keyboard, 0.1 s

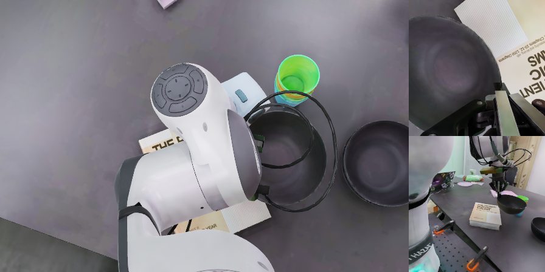R 53 898 177, 24 97 0, -95 24 19, 3. Camera 1061, 0 98 22, 100 0 0

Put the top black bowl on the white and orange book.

> a15 f1 x3
